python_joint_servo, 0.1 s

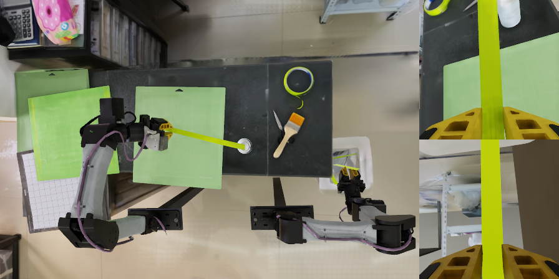R joints -93 177 73 14 -53 92, 119 -517 -289, 80 -3 -60, 7 100 4, 16. L joints -2 100 78 -65 46 106, 320 99 157, 1 -73 -69, -94 22 -25, 16. Camera 289 -211 1055, -1 20 -98, -6 -98 -20
right.servo_j([-1.619, 3.086, 1.271, 0.239, -0.926, 1.608])
right.gripper.move(0.016)
left.servo_j([-0.034, 1.746, 1.355, -1.130, 0.811, 1.848])
left.gripper.move(0.016)

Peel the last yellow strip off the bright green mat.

right.servo_j([-1.630, 3.127, 1.326, 0.217, -0.985, 1.569])
right.gripper.move(0.042)
left.servo_j([-0.034, 1.747, 1.355, -1.130, 0.811, 1.848])
left.gripper.move(0.012)
